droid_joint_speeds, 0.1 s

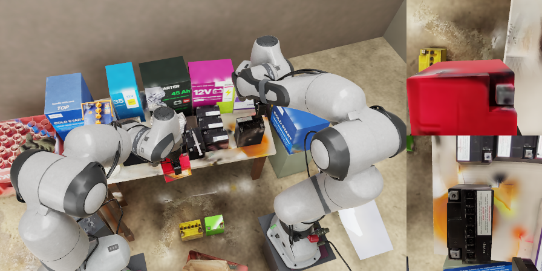R joints 9 -16 -8 -141 -3 125 -82, 439 -345 595, -1 0 -100, 100 -9 -1, 88. L joints 7 9 -49 -140 7 144 -138, 350 17 460, -4 -2 -100, 100 0 -4, 71. Camera -267 81 1669, 51 -15 -85, -29 -96 0

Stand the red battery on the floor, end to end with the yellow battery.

[0.01, 0.01, 0.00, 0.00, 0.02, 0.04, -0.01, 0.00, -0.02, -0.03, 0.01, 0.01, -0.03, -0.06, 0.00, 0.66]
